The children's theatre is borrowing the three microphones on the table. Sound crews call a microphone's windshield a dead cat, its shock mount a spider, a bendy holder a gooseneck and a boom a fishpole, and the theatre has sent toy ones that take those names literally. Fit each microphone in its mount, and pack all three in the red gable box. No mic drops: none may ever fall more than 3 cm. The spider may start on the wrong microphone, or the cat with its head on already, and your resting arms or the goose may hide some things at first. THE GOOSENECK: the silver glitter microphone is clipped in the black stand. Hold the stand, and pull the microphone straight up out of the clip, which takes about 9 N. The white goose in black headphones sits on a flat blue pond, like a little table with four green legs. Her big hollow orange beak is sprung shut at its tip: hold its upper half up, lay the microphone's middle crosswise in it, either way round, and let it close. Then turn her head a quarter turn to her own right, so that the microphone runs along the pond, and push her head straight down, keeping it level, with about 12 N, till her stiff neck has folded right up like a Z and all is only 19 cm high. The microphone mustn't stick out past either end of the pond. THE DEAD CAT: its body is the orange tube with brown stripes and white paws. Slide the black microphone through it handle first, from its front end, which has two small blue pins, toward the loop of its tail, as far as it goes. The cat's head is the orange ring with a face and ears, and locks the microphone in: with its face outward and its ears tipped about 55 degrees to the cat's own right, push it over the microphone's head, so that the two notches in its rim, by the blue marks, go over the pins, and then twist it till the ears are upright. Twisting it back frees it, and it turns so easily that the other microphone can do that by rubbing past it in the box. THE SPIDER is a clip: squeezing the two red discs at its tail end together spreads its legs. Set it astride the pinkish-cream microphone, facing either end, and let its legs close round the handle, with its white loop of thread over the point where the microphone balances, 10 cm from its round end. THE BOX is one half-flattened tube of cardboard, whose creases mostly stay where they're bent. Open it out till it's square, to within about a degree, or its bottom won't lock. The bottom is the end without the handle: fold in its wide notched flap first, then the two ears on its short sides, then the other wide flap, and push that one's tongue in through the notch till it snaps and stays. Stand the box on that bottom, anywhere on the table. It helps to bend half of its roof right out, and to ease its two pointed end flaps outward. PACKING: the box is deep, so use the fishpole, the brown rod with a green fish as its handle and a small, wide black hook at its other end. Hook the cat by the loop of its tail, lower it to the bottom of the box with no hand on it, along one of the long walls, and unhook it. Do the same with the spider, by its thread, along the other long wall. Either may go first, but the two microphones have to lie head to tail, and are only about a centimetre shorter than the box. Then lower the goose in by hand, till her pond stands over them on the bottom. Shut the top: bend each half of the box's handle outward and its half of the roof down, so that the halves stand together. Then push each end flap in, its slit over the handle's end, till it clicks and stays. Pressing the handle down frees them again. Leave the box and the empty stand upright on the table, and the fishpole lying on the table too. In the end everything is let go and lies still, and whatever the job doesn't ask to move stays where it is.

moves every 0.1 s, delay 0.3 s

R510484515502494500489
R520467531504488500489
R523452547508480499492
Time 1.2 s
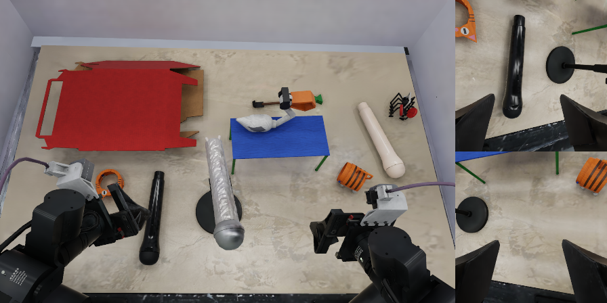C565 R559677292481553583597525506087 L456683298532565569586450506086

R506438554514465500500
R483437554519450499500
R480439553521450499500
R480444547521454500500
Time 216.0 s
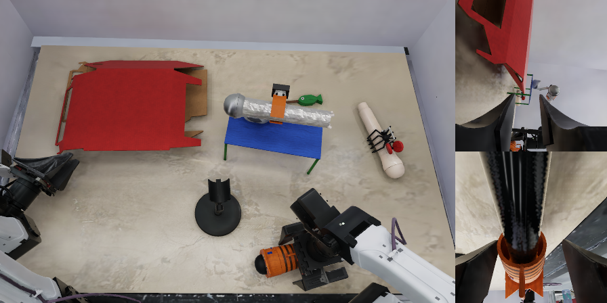C565 R543711276497600496525497403087 L415693336542505591496400507030

R503474510501500501500 L484508508501496504500
R507461511 L481510511501495504500
R511456506 L482510513500496503500
R513465497498497499500 L487506511501496503500
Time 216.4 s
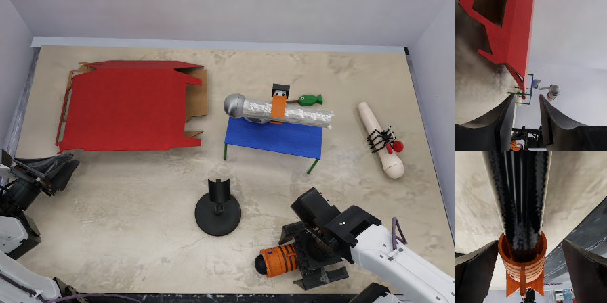C565 R543709277497600496524497403087 L415694336542505591496400507030

R517468497497495497500 L493503512500497502500
R520470501497494495500 L497501513500498501500
R521468507498493495500 L500499515
R520467514500491495500 L500499516501499501500
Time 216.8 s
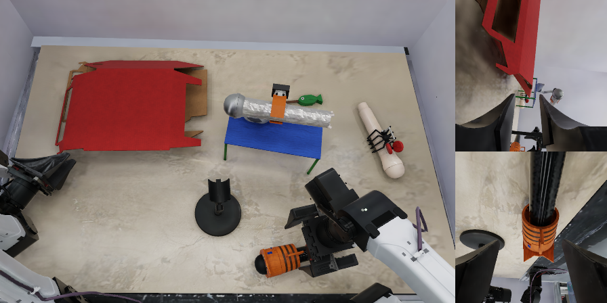C565 R545696283494600501523502403087 L412697337540506591498400508030

R518469515501488495500 L501500516500499500500
R516468518502486495500 L498500515
R512477512502488496500 L497499513
R510478514503487495484 L496497513
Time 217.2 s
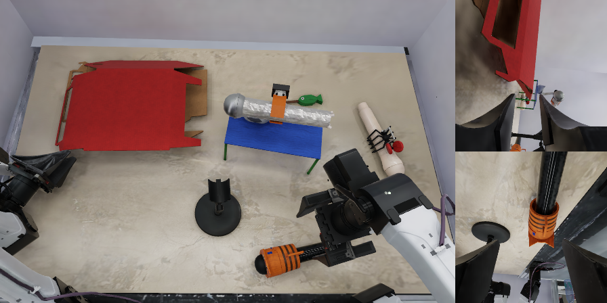C565 R550685288497600503526503404087 L412698340540506591498400507030

R510478517504486495484 L497496513
R509471525505485494488 L498495514
R508478522505488495500 L497495512
R507479522505487495500 L498491510
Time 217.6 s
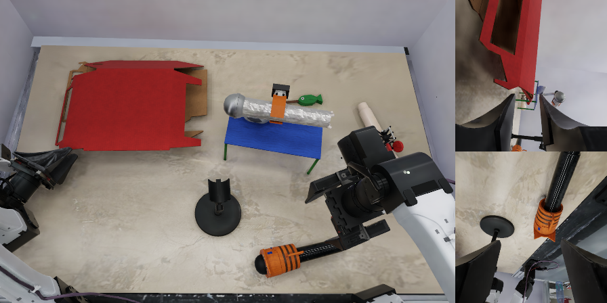C565 R553676293499600507536507407077 L412698341540506591499400507030

R506479522506486494500 L497487509
R506473530508485494500 L498483509502498500500
R504471536510483493500 L497479509503498500500
R503472535510482492500 L497476510504498501500
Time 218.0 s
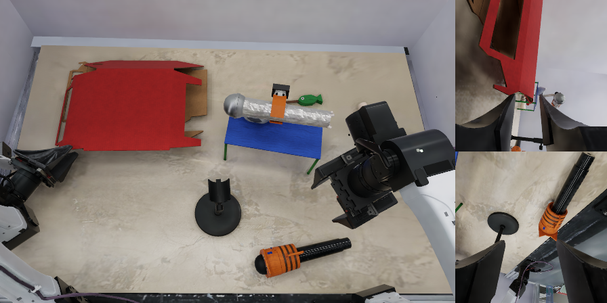C565 R555667301502599514546511412071 L412698343541507591498400509030

R502477531508483491500 L497477509503498501500
R499478532509483491500 L498478507503499502500
R495478534510483491500 L498480505503499502500
R493481531510485493500 L498482504503499502500
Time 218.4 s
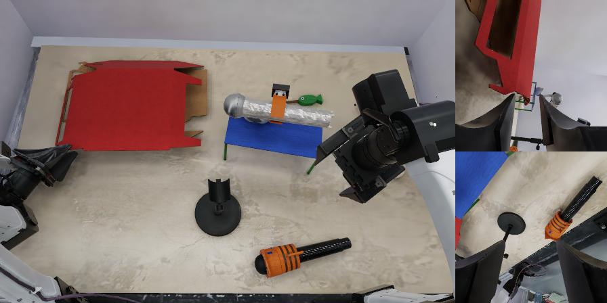C565 R555657311503597525559518421071 L412696343540507591497400509030

R490481534511483491500 L499485504503499502500
R488482535512482489500 L499487504503499502500
R489485531511484490500 L499488504503499502500
R486487534512483488500 L498488504503499502500
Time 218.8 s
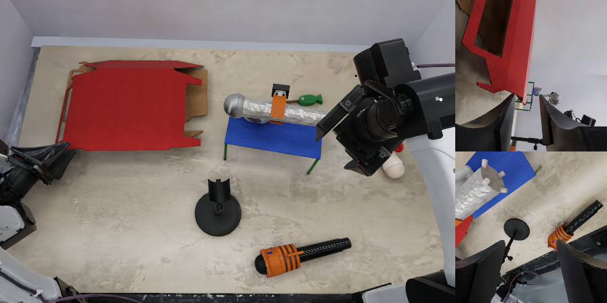C565 R555650321506594535570521432071 L412694343540507591497400509030

R484487537513483487500 L499489504503499502500
R485488533512486489500 L499489504503499502500
R481491536513485488500 L499488504503499502500
R478492539514485486500 L499488504503499502500
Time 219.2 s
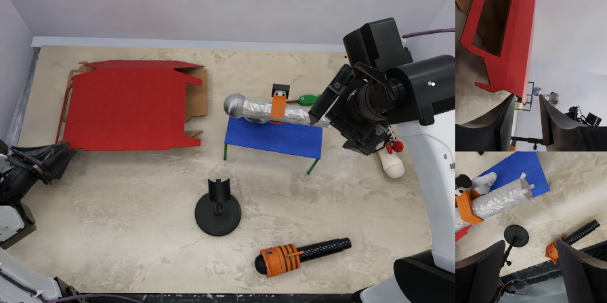C565 R553645329508589544581520445071 L412694343540507591497400509030

R469493545518483484500 L499488504503499502500
R464496547519484484500 L499488504503499502500
R470499538516487486500 L499488504503499502500
R474502531514491489500 L499489504503499502500
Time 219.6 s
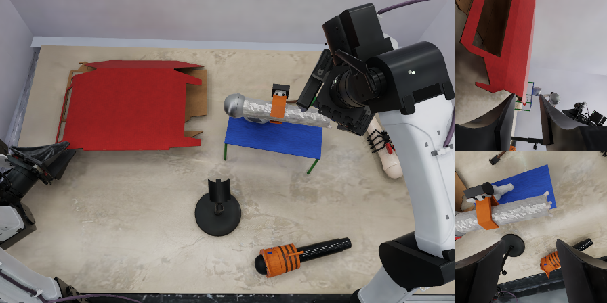C565 R549643337511584553590514459071 L412694343540507591497400509030

R477505525512494492500 L499493504
R477508520510496493500 L499497504
R477509517509496495500 L499499503
R479505516509497497500 L499499503
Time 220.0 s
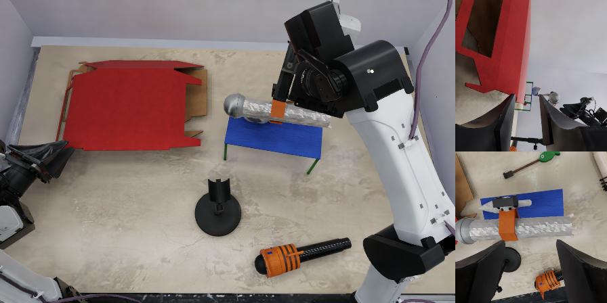C565 R541644345513576563596506473071 L412691343540506591499400507030

R482506515508498497500 L498499503
R483503513508498498500 L499499503
R483503512507498498500 L499499503
R483504511507497498500 L499499503
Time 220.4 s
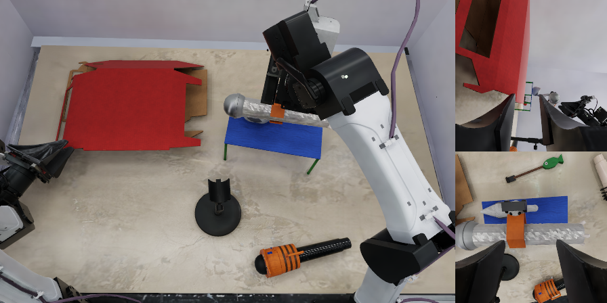C565 R537647347515573566597501477071 L412691343540506591499400506030

R484504511507498499500 L499499503
R486504510506498499500 L499499503
R488500509506499500500 L499499503
R489496508506499501500 L499499503
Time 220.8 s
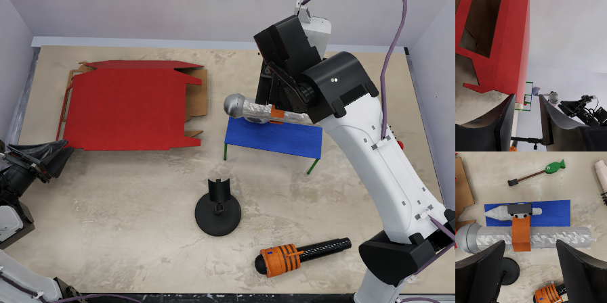C565 R535648348516571569598499478071 L412691343540506591499400506030

R490497507505499501500 L499499503
R490498507505499501500 L499499503
R490497507505499501500 L499499502
R490497506505499501500
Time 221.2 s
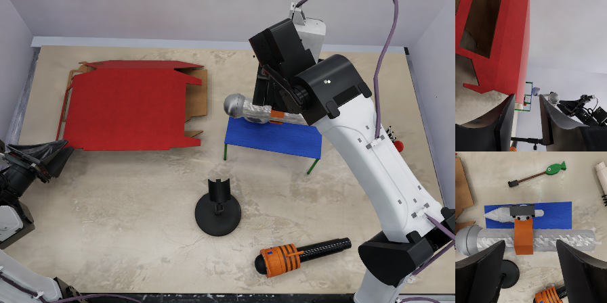C565 R534649349516570569598498479071 L412691343540506591499400507030

R490498506504499501500
R490498506504499501500
R490498506504499501500
R490498506505499501500
R490498506505499501500
R491498506504499500500
R493499505503499500500
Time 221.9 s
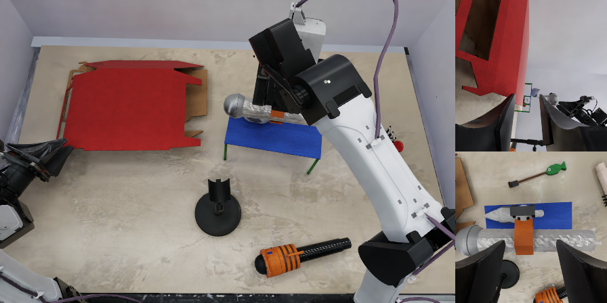C565 R534649349516570569598499479071 L411691344539505592499400506030

R494499504503499500500
R493499504
R493499504
R494499504503499500500
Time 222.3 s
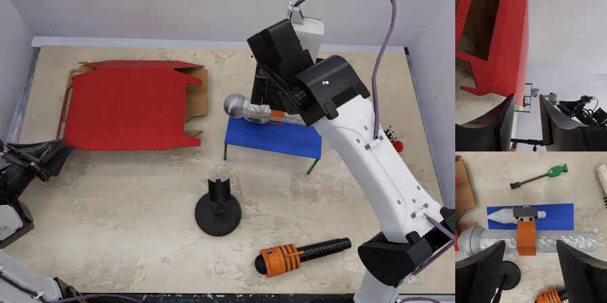C565 R533649350516569571598499479071 L411690344539505592499400506030

R493499504
R494499504
R493499504
R493499504
R493499504
R493499504
R494499505
R494500504
R496500503
R498501503
R498502502
R498502502
R501512511500499501500 L499503491500501499500
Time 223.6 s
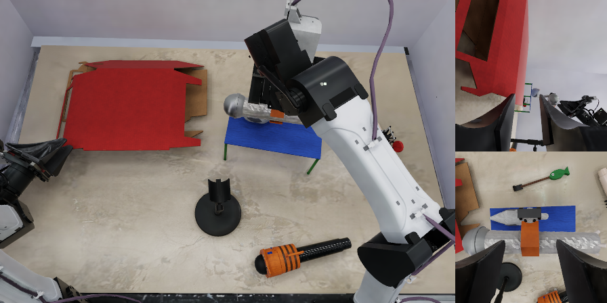C565 R532648350515568572598500480071 L411690344539505592499400506030

R503523520500498501500 L499505482501503498500
R504529523 L500509481501503498500
R504527524 L501513480500503498500
R502519522502498503500 L504515484500503498500
R499517519501498503500 L505515488500503499500
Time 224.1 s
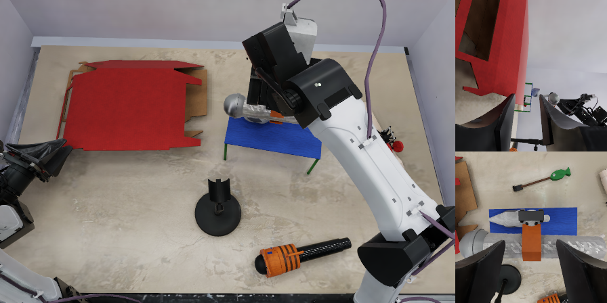C565 R532653352515568571598498481071 L411691343540504592499400505030

R498518517500498503500 L505511490
R499519516 L504506491
R500519512 L503501499
R500516509 L503500505
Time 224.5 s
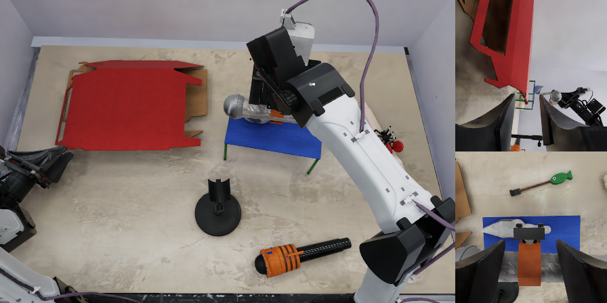C565 R533658357515568572598498481071 L410695341541504591498400505030

R499510506 L502501509499500499500
R499509504 L501500509
R500509504 L501502509
R500509504 L500504508497499497500
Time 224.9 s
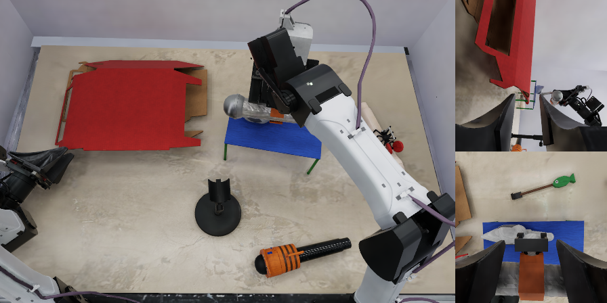C565 R533661359515567573598498482071 L410696341541503591499400504030

R500509504 L499505508496499497500
R500506502499500502460 L499504507497499498500
R499504501499500502460 L499502506
R499501500499501502461 L499501505499499500500
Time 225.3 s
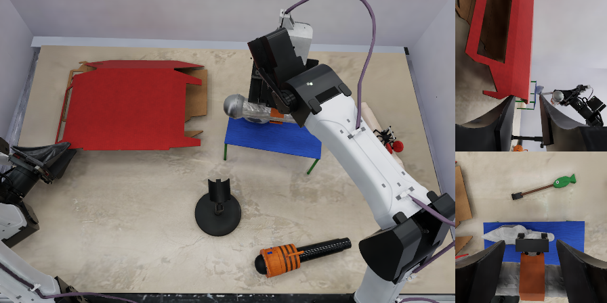C565 R533661359514567573598499482071 L411696344542503591500400503030

R499501500499500502484 L500502503
R499501500499501502484 L500502502
R501501501499501502484 L500502500
L500502500
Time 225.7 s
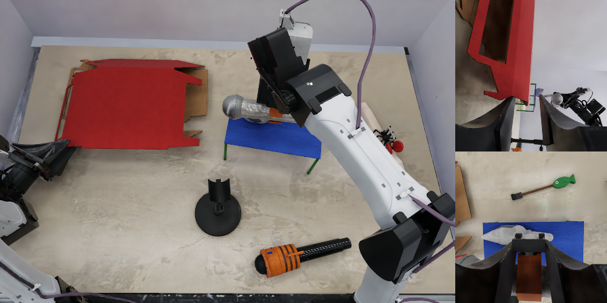C565 R533661359515567573598498482037 L411696346541503591499400504030

L500502500
L500502500
L500502500
L500502500
L500502500
R498501500 L500502500
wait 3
